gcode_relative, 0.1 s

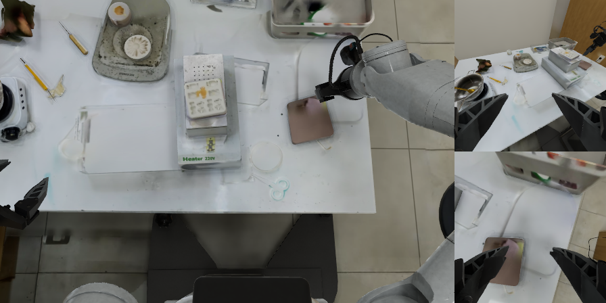R 506 -231 68, 28 14 -95, 32 -95 -4, 79. L 259 402 247, 74 -33 -58, -40 -92 1, 79. Camera 93 26 1042, 26 0 -97, 1 -100 0

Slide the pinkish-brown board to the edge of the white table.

T1 G91 G1 X1.8 Y13.8 Z-5.3 A-0.7 B0.5 C-0.4 S78.8
